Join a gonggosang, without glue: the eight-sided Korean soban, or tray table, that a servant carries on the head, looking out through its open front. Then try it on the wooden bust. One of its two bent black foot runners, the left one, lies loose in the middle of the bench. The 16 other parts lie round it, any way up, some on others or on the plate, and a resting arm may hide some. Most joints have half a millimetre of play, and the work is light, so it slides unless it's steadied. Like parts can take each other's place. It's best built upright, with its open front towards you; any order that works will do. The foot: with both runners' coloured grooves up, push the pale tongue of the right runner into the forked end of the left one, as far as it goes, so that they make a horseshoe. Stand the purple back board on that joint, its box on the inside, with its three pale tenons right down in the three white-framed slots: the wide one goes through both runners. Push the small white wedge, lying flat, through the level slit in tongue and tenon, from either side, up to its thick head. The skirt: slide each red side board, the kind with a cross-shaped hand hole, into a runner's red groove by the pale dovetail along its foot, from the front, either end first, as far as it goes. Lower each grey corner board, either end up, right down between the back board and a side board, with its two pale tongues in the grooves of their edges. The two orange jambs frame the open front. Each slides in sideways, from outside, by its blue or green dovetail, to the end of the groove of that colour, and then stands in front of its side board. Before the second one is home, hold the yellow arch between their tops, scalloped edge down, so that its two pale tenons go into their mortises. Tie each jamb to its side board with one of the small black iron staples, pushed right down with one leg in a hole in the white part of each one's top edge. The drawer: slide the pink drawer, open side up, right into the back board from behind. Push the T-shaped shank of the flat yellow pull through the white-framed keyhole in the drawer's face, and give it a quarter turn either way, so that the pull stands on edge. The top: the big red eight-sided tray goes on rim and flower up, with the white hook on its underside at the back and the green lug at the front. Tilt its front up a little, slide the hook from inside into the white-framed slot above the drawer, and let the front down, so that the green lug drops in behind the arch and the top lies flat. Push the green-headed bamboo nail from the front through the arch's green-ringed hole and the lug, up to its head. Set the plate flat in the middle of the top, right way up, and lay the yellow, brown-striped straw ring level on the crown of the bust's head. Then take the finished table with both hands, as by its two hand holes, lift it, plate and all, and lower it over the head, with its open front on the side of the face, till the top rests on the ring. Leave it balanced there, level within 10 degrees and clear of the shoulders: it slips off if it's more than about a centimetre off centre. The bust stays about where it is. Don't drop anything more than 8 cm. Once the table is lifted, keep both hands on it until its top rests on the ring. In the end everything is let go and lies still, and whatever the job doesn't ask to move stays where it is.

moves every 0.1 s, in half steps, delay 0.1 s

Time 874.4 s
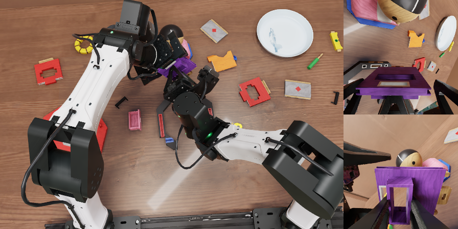C571 R500677342474518595564577503027 L498671347556579525573439531092

L517542501492500501500
L516538500492500501500
L514536498492500501500
L511530496492500501500
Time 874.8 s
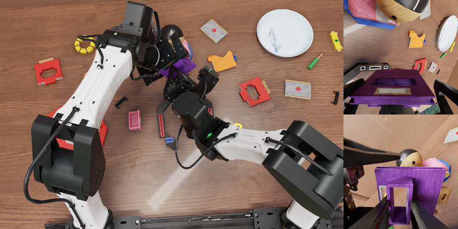C571 R500677342473518595564577503027 L499673348556579525573439531092

L510528497492500501500
L510528497492500501500
L511528496492500501500
L508522499
